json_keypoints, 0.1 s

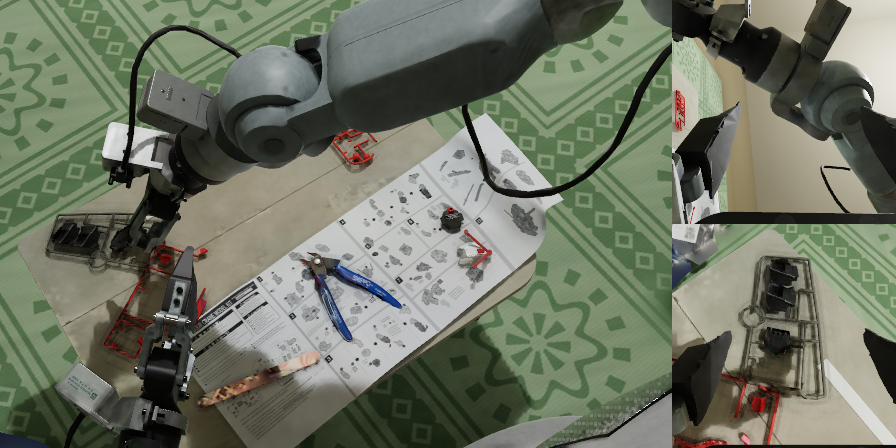R 578 147 66, 37 51 -78, 81 -59 0, 82. L 396 128 230, 76 -65 8, -15 -6 99, 75. Camera 52 183 950, 39 -23 -89, -51 -86 0
{"right": {"points": [534.3, 86.3, 159.4, 537.2, 177.3, 66.1, 619.6, 117.5, 66.0]}, "left": {"points": [304.6, 205.4, 220.8, 388.3, 124.9, 277.2, 403.0, 130.7, 183.4]}}

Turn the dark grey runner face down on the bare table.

{"right": {"points": [535.3, 88.9, 155.1, 535.7, 180.0, 61.8, 620.0, 122.2, 61.7]}, "left": {"points": [304.5, 205.4, 220.7, 388.2, 124.9, 277.4, 403.0, 130.8, 183.0]}}
